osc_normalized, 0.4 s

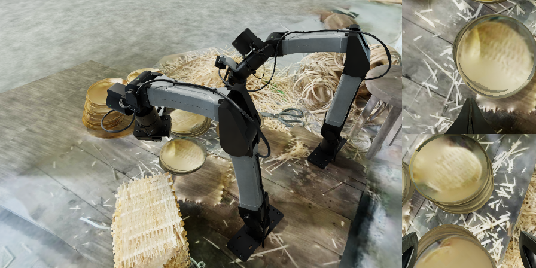R 389 -59 196, 51 36 -78, 58 -81 0, 98. L 359 285 192, 20 -32 -93, -76 -65 5, 0. Camera -166 633 792, 51 -52 -69, -71 -70 0

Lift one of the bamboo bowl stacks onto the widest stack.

[-0.069, 0.320, -0.177, 0.040, -0.044, 0.216, -1.00, 0.072, 0.024, -0.174, -0.091, -0.032, -0.247, 1.00]
